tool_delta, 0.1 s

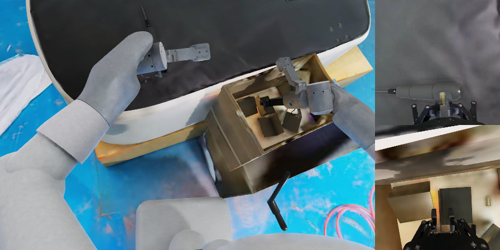R 438 746 395, -12 92 38, 95 -1 30, 19. L 33 633 462, 20 77 60, 27 54 -79, 10. Camera 1486, 16 92 35, 99 -17 0

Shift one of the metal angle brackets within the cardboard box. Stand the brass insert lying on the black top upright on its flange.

R503524482495502509501 L481487495496492516490
